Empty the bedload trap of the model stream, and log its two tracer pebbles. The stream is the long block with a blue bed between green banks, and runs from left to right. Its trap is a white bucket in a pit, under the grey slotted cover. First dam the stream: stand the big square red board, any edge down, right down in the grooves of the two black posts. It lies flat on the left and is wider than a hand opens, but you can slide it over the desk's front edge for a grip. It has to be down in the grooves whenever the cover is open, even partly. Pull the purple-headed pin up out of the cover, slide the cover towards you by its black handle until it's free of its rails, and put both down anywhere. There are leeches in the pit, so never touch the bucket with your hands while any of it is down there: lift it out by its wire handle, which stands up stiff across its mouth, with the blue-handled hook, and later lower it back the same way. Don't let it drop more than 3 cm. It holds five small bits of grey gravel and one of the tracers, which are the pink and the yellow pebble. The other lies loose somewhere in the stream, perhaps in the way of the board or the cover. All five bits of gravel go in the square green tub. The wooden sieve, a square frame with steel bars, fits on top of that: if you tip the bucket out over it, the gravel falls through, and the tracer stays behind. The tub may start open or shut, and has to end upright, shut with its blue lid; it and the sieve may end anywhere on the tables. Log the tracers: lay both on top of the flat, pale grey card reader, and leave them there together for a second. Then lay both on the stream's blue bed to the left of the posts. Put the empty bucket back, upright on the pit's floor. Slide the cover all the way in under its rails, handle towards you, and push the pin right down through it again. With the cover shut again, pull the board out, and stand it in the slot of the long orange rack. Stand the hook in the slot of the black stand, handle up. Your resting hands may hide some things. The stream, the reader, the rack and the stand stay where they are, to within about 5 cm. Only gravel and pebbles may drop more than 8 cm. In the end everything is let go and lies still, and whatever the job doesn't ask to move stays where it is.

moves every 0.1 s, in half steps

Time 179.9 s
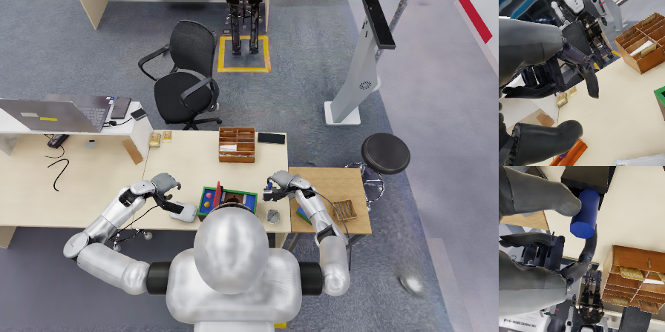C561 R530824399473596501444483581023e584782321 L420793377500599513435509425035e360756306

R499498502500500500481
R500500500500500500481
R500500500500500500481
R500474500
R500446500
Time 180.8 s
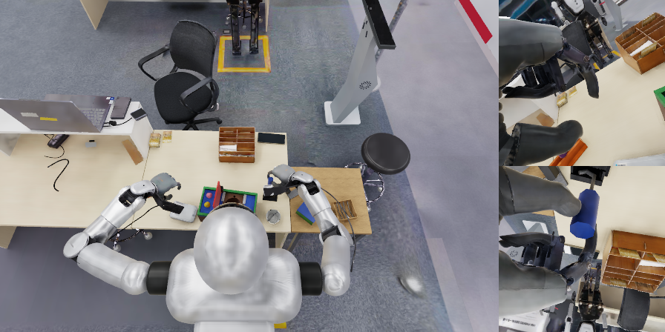C561 R530807399473596500443484581023e589781321 L420793377500599513435509425035e360756306

R502442490507510499490
R503452479512518499490
R500472461509522500490e517528451
R499478454512526499490e510534443
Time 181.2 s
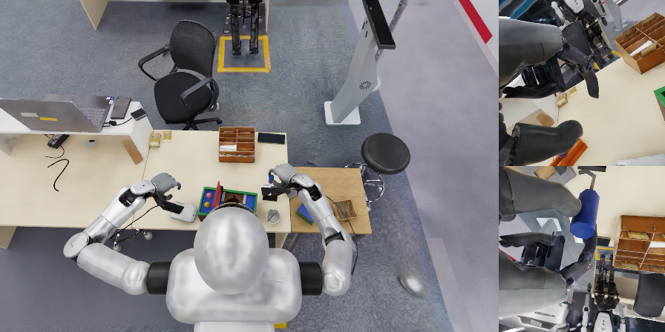C561 R530796395475596512455477586023e591783316 L420793377500599513435509425035e360756306

R501492468505516498490
R498506484
R500504496
hold
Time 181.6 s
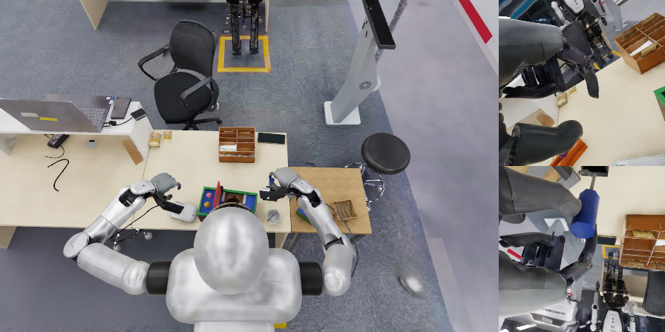C561 R530796392476596515459476588023e591786311 L420793377500599513435509425035e360756306

hold
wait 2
R493506495502502501490e491508492
R475518482501510503490e466528472
R455532463500524504490e433550442
